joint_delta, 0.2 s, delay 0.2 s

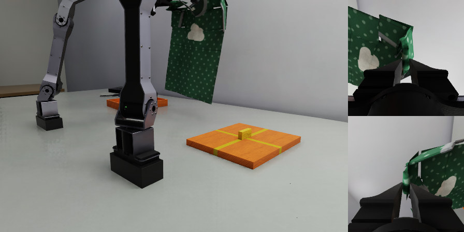R joints 17 93 114 -33 5 -74, 456 -161 512, 95 21 -22, -26 20 -95, 12. L joints -34 106 131 -39 -21 71, 460 55 503, 95 -23 -24, 28 19 94, 12. Camera -298 -708 260, 70 68 -23, 70 -72 0

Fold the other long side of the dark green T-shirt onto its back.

R477622523692517485488 L554624560675517547488
